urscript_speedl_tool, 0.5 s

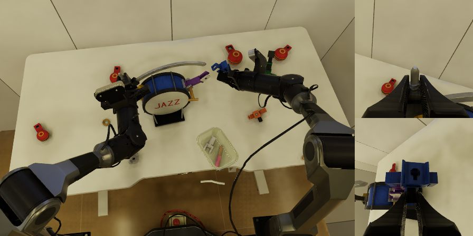R 143 706 480, -73 48 49, 62 77 16, 13. L -162 641 432, -19 15 97, 93 -28 23, 14. Camera 868, 0 90 43, 100 1 0

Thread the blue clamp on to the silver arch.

speedl(in_tool([0.000, -0.001, 0.000, 0.00, 0.00, 0.00]), a=5) # right
rq_move(255) # right
speedl(in_tool([0.000, 0.000, 0.000, 0.00, 0.00, 0.00]), a=5) # left
rq_move(255) # left
